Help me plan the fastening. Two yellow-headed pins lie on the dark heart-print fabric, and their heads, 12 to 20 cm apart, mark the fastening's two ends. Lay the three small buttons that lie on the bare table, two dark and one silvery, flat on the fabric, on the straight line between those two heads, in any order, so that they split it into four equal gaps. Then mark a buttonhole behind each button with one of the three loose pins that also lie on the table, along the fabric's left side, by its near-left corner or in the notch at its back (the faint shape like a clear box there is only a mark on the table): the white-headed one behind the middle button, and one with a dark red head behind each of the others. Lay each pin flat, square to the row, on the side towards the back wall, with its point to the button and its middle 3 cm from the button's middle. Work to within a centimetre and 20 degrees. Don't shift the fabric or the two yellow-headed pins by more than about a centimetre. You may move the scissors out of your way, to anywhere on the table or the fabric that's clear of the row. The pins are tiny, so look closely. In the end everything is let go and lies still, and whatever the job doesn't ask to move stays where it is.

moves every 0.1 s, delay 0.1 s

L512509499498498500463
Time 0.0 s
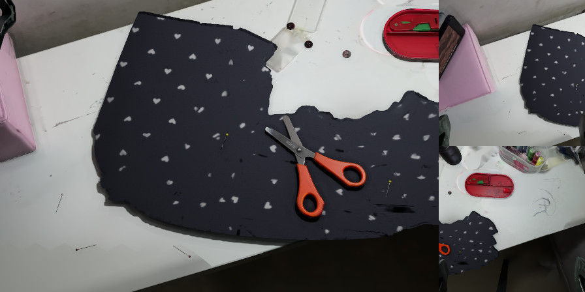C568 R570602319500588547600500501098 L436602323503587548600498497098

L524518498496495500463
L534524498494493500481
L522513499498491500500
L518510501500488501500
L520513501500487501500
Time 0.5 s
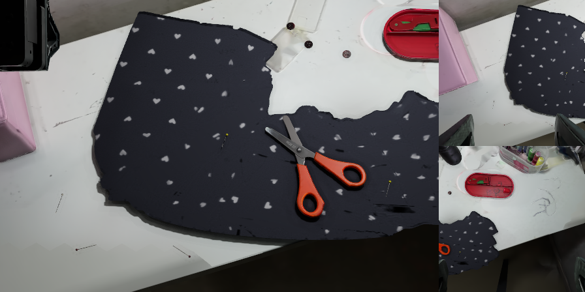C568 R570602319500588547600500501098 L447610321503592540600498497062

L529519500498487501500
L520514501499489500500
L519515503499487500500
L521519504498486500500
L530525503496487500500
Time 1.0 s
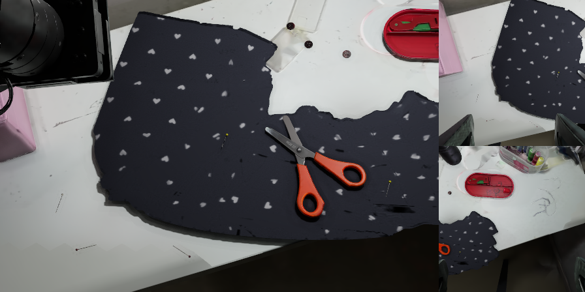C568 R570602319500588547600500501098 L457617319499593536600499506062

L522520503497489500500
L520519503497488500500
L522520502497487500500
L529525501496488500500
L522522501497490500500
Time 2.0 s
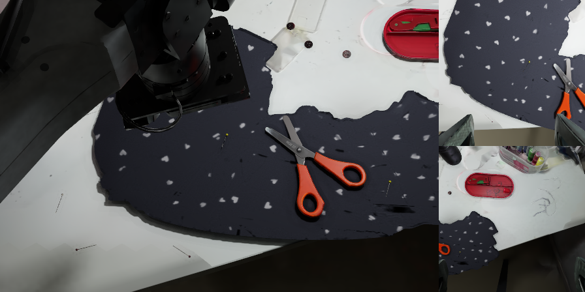C568 R570602319500588547600500501098 L480635318494597522597500524062

L523523499496489499500
L530529497494489498500
L525523497495492498500
L525524497495491498500
L526524497495490497500
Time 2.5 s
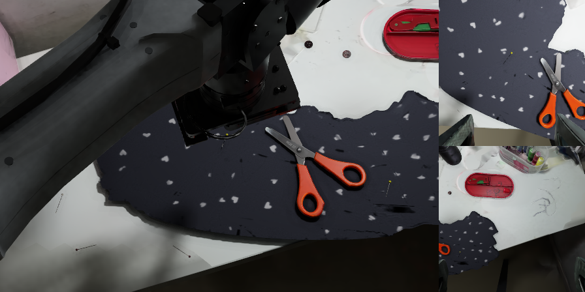C568 R570602319500588547600500501098 L490644317493599516594502533062

L532530496494490497500
L526523496495492497500
L526523497495492497500
L524521498495492496500
L525524497495492497500
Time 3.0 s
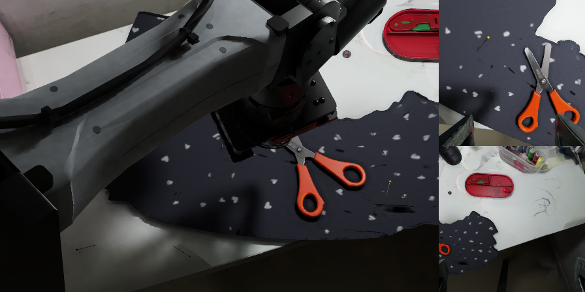C568 R570602319500588547600500501098 L499655316494599509591502541062

L524522497495493497500
L519514498497494497500
L515511499497494497500
L512509500497494497500
L510510499496495498500
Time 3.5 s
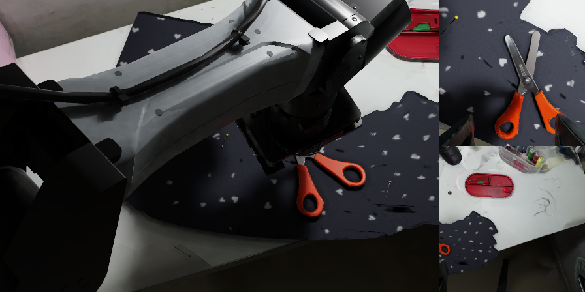C568 R570602319500588547600500501098 L505663315496600505588501547062

L509510498496495498500
L508509498496496499500
L507509498497496499500
L507509498497496499500
L506509497497496499500
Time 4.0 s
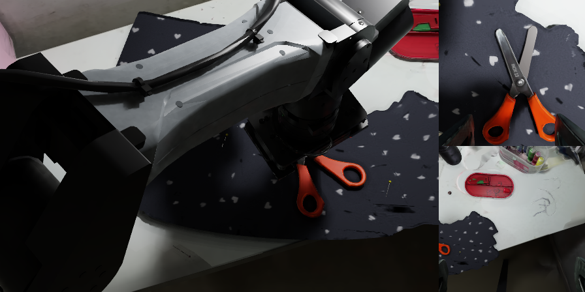C568 R570602319500588547600500501098 L508666315499600502586500551062

L504507497497497500500
L502505496497498501500
L501504495497499501500
L501503495497499501500
L500503496497499501500
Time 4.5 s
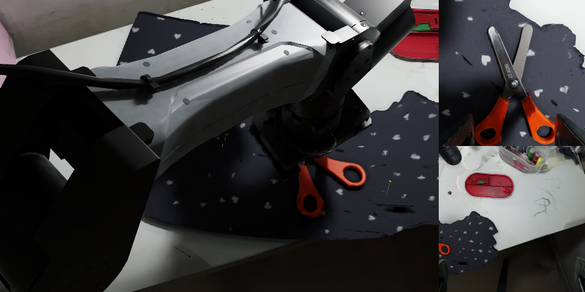C568 R570602319500588547600500501098 L509667316500600501585499553062

L500503496497500501500
L500503496
L500501497
L500499498
L499498499
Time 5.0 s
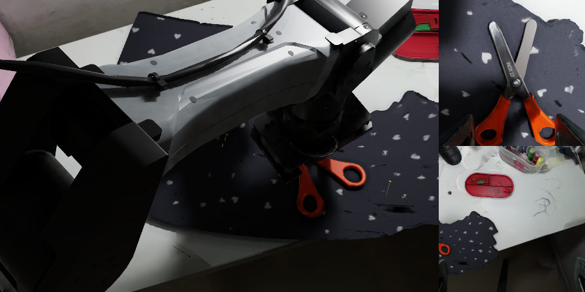C568 R570602319500588547600500501098 L509669315500600499585501553062

hold
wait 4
L501505501
L502509501
L502510501
L502512501
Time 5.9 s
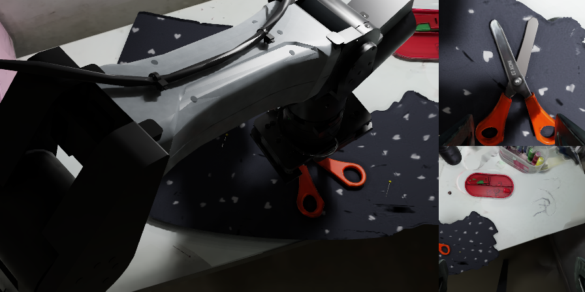C568 R570602319500588547600500501098 L509669315499600499585501553062

L501513500
L501515500
L500513498
L499514498
L498515497
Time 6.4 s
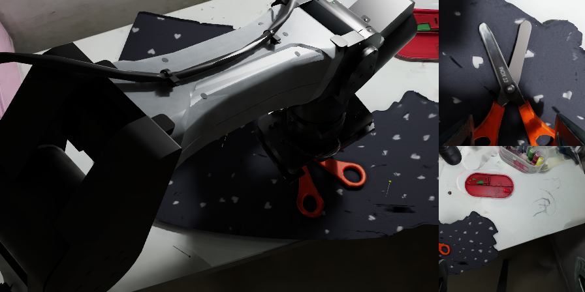C568 R570602319500588547600500501098 L510671316500600499585500553062

L498514497
L498512497
L498509498
L498508498
L498507497
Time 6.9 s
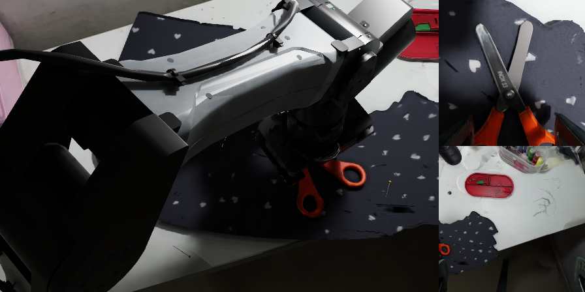C568 R570602319500588547600500501098 L510673316500600499585500553062

L498507497
L498506497
L499504498
L500502499
hold
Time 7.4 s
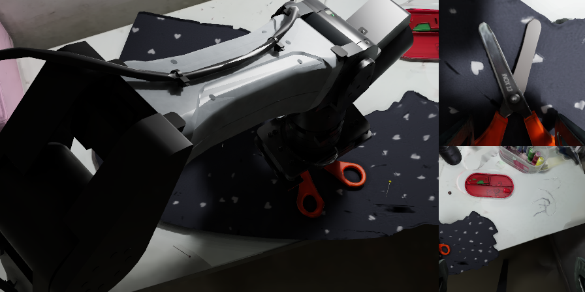C568 R570602319500588547600500501098 L509675315499600499585501553062

hold
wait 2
L499500500500499501495
L499500500500499501495
L499500500500500501490
L499499500500500501490
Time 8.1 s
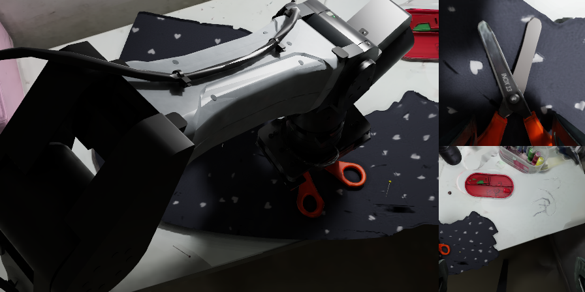C568 R570602319500588547600500501098 L510675315499600499584501554056

L499499501500500500490
L499499501500500500490
L499499501500500500490
L499499501500500500490
L499499501500500500490
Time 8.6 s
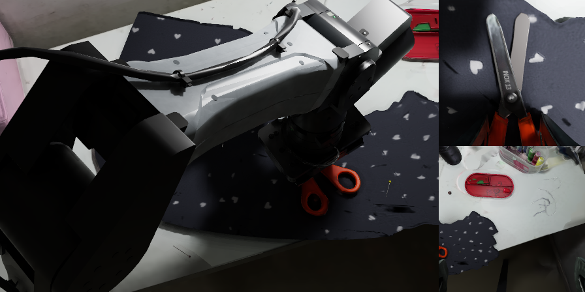C568 R570602319500588547600500501098 L510675315499600499584501554038

L500499501501500500490
L500499501501500500490
L500499501501500500490
L500499501501500500490
L500499501501500500495
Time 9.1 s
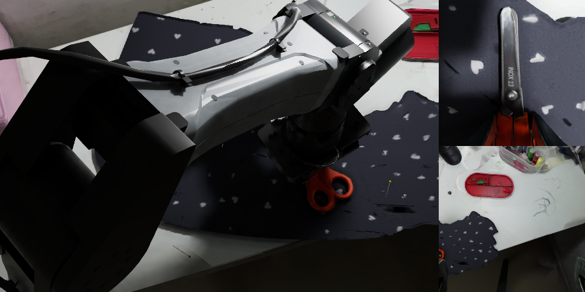C568 R570602319500588547600500501098 L510675314499600499584501554028

L500499501501500500495
L500497501500500500495
L500494501500500500505
L500487501
L501479501
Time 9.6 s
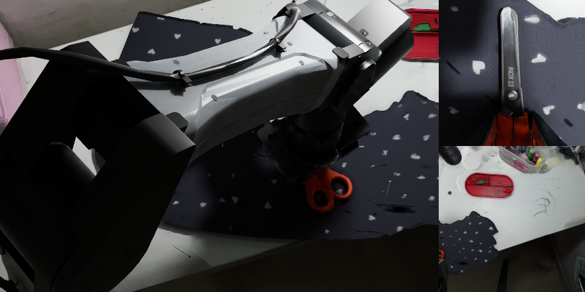C568 R570602319500588547600500501098 L509675314498600498584502554028

L502470502
L502464502
L501469501
L500476500
L500483500
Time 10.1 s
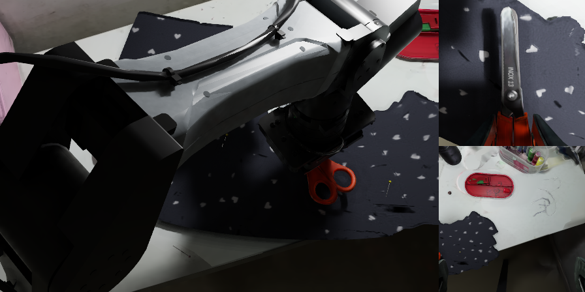C568 R570602319500588547600500501098 L510669315498600497584504554028

L500486501
L502487502502500498500
L503487503503500497500
L503488503503500497500
L502490503502500498500
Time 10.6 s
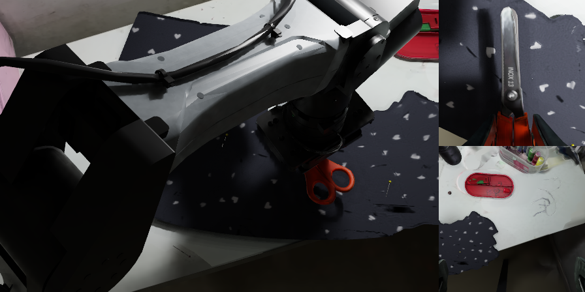C568 R570602319500588547600500501098 L509667314498600497584504554028

L501495502
hold
L499503499
L499503499
L499503499
L499503499
L499503499
L499503499
L499503499
L499503499
L499503499
L499503499
L499503499
L499502499
L499502499
L500502500
L500502500
L494494503
L489487507
L478484514
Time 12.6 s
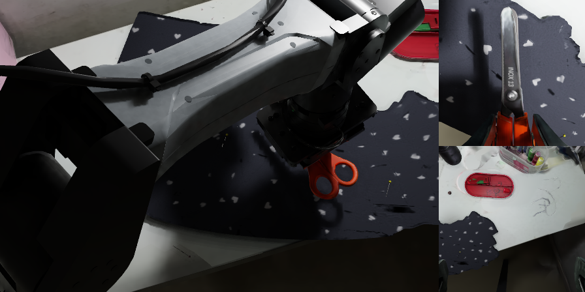C568 R570602319500588547600500501098 L509664315499600499584502554028

L469480522
L473479522
L473478523503502497500
L473478523504504497500
L472480525504504497500
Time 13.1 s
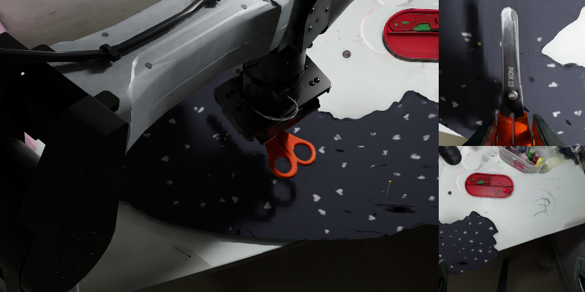C568 R570602319500588547600500501098 L498663321496600495583506556028

L468482527504503497500
L467485527504503497500
L469485527504504497500
L469487527504504497500
L469489529504504497500
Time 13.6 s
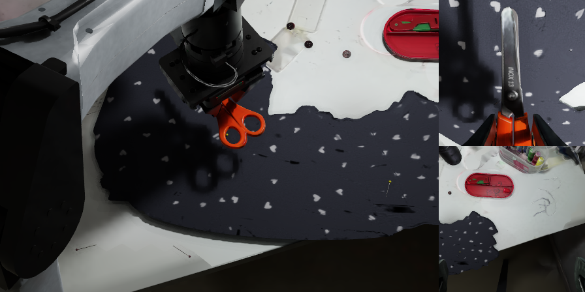C568 R570602319500588547600500501098 L485662329497600495582505557028

L470491528504504498500
L469496528503504498500
L469503528502504499500
L470508527502504499500
L476513525502504499500
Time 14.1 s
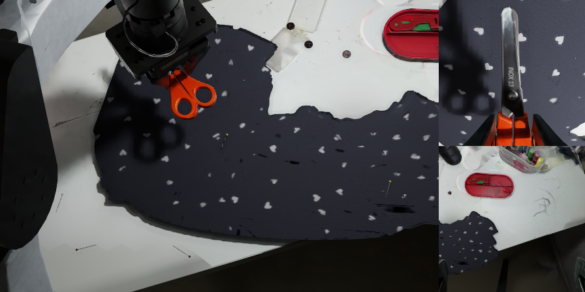C568 R570602319500588547600500501098 L469662339499600497582503557028

L483514523503504499500
L489512520504504499500
L495512517504503499500
L498512513504503499500
L500513509502502499500
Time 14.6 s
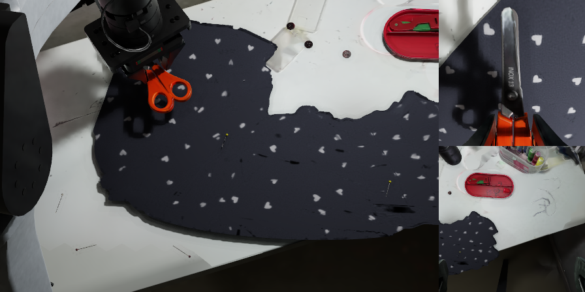C568 R570602319500588547600500501098 L463667344499600497584503555028

L500513506
L500512505
L499512505
L499512505
L500513505
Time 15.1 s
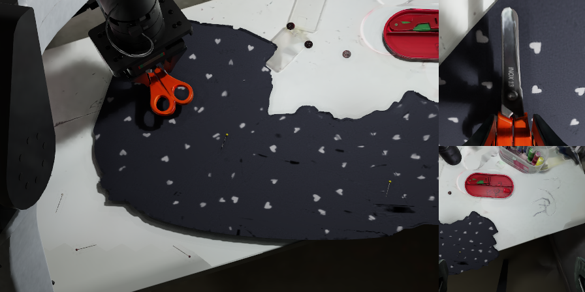C568 R570602319500588547600500501098 L463671345499600497584502554028

L499511504
L499508504
L499505504
L500503505
L499503504
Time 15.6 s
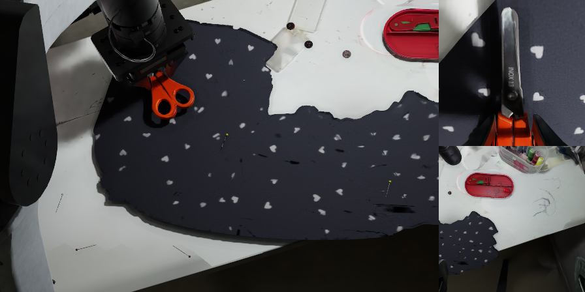C568 R570602319500588547600500501098 L463673344499600497584502554028

L499503503
L500502503
hold
hold
hold
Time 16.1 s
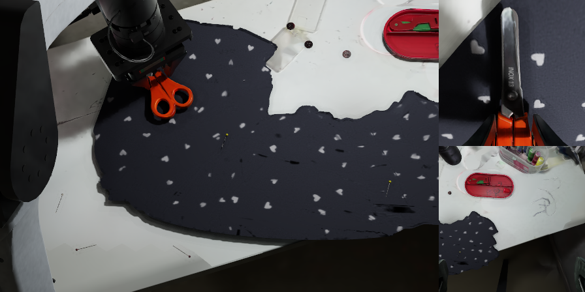C568 R570602319500588547600500501098 L463674345499600497584502554028

hold
L501499500
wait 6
L501499500501500500518
L500499500501500500518
L500499500501500500512
hold
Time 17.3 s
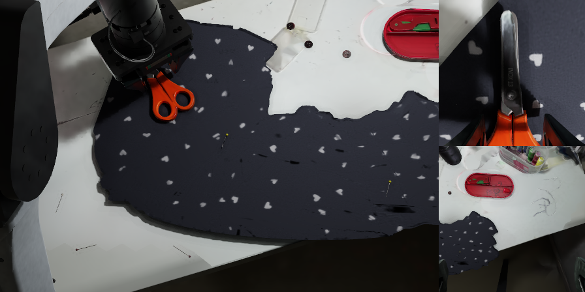C568 R570602319500588547600500501098 L463674345499600498584502554045

hold
hold
L500484499
L500469500
L507461504503502501500
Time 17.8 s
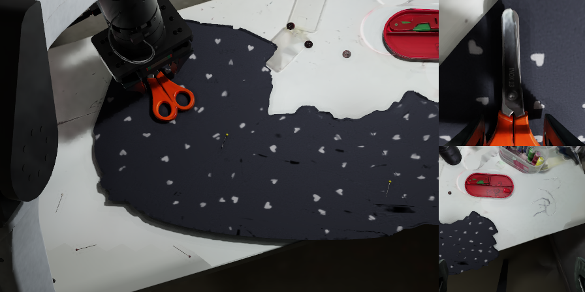C568 R570602319500588547600500501098 L463674345499600497584502554045

L514455508506505502500
L525460510507506502500
L535468509506507503500
L534476508504505504500
L534483509504503504500
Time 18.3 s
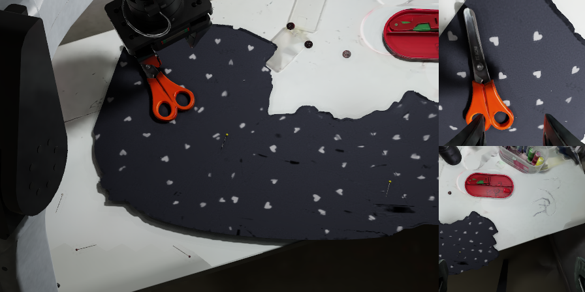C568 R570602319500588547600500501098 L472662349500600504588499547045

L533491510502501505500
L535498510501501506500
L525502507500500505500
L526502507501500505500
L528501509502500505500
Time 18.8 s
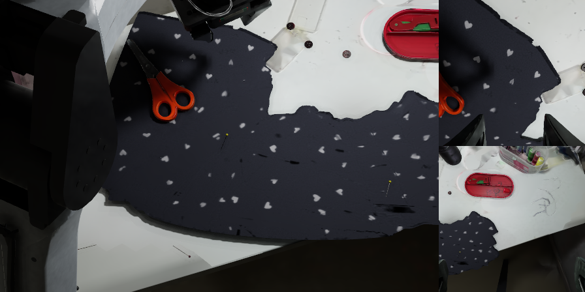C568 R570602319500588547600500501098 L486658352499600508591498540045

L535501513503501505500
L527502509502500504500
L528506506502501505500
L528508507502500505500
L534510511503501505500
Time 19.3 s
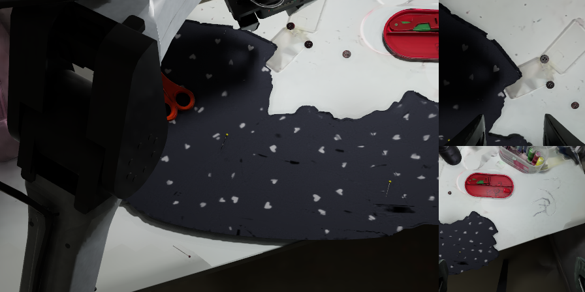C568 R570602319500588547600500501098 L500657355497599512593499536045

L525510508502500505500
L520515503502501505500
L514518503503501505500
L512518505504501505500
L508522507504500504500
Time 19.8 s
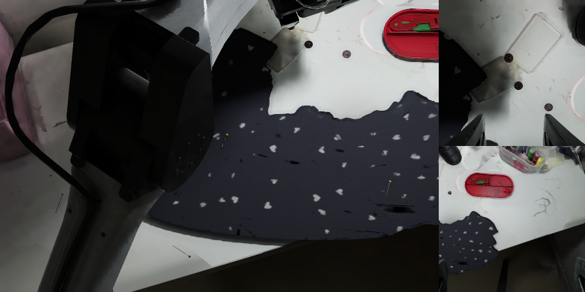C568 R570602319500588547600500501098 L510661357495599515595500532045

L505523506503500503500
L502523505502499503500
L500521505502499503500
L501518505502499502500
L500518504502499502500
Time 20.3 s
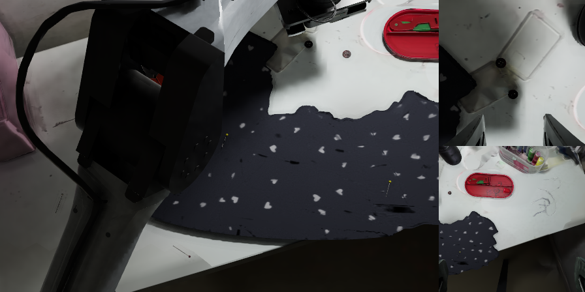C568 R570602319500588547600500501098 L512666358494598517595500531045

L500517504502499502500
L500516504502499502500
L501512505502499502500
L501508504502499502500
L500507504502499502500
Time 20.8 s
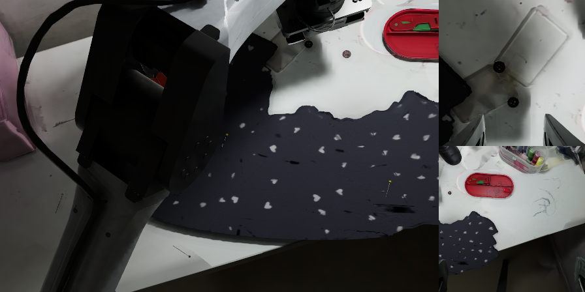C568 R570602319500588547600500501098 L512670358494598517595500531045

L499507503501499502500
L499508502501499503500
L499507502501499503500
L499507502
L500507501
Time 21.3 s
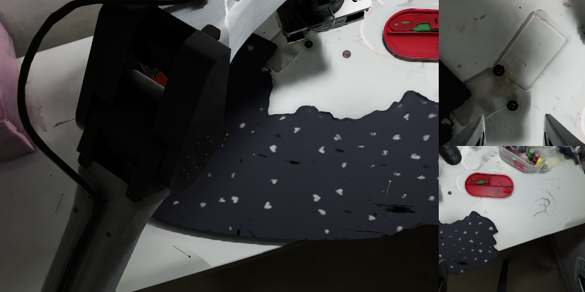C568 R570602319500588547600500501098 L512671358493598518595501531045

L501503501
hold
L501498501
L501498501
L501498501
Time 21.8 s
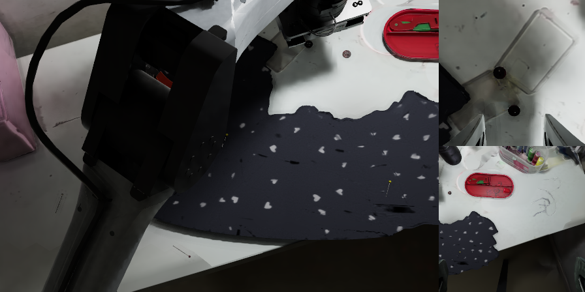C568 R570602319500588547600500501098 L511672358492598518595503531045

L501498501
L501498501
L501498501
hold
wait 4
L500506498495500498480
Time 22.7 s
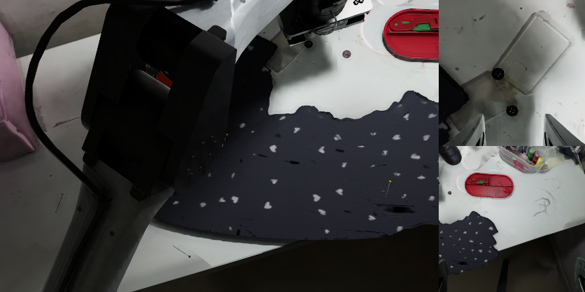C568 R570602319500588547600500501098 L512672359492598518595502531045

L500510498491500497480
L499511497490500497489
L497514492488500497500
L494513490487500497500
L494511490486500496500
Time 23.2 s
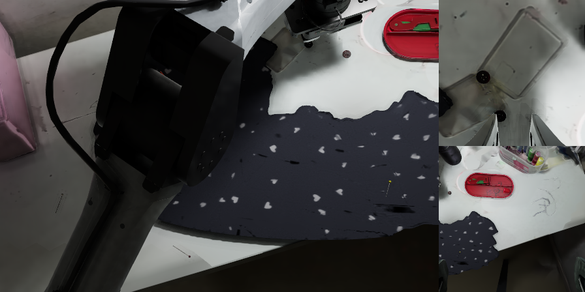C568 R570602319500588547600500501098 L514674359495599513595501532026

L496509492489501497500
L496509491489501497500
L496510490490502498500
L497509491491502498500
L495507493493501498500
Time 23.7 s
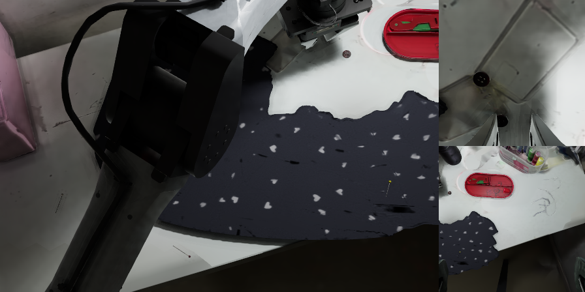C568 R570602319500588547600500501098 L514677359498600504595501532026

L495505494494501499500
L495505494495501499500
L495505494495501499500
L495505494495501500500
L495505494495501500500
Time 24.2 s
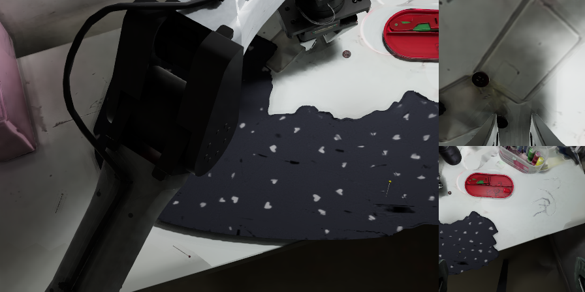C568 R570602319500588547600500501098 L514678358500600502595500532026

L496505494496501501500
L497504495497500501500
L498504496
L498504497
L499504498
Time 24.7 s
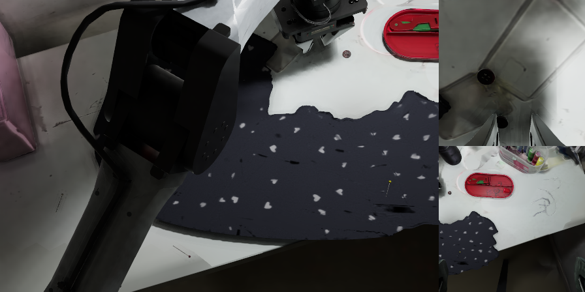C568 R570602319500588547600500501098 L513678357500600500595500531026

L499504498
L499496498500500500500
L499488499
L495488496
L492488494500500500500
L494488497
L495490499
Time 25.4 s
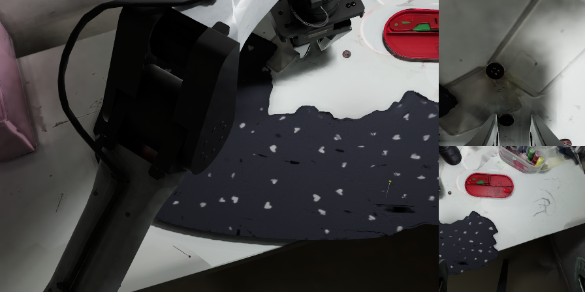C568 R570602319500588547600500501098 L512678355499600497595502531026

L497493501
L498496502
L498498502
L498500502
L498502502
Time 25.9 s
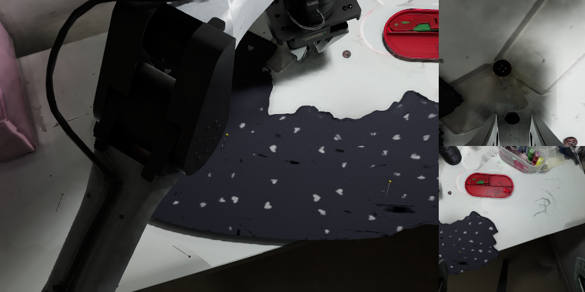C568 R570602319500588547600500501098 L511678355500600498595501531026

L498502502
L498502502
L498502502
L498502502
L498502502
L498502502
L498502502
L498502502
L498502502501500501481
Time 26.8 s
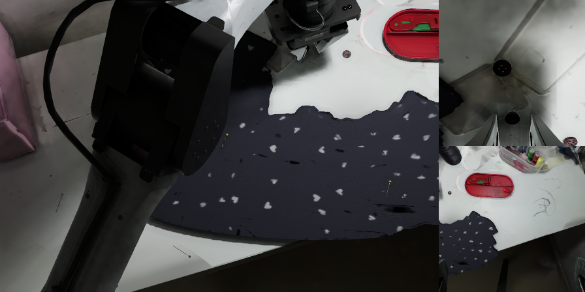C568 R570602319500588547600500501098 L511678355500600498595501531026

L498502502501500501481
L497502501501500501491
L497502501
L497502501
L497502501
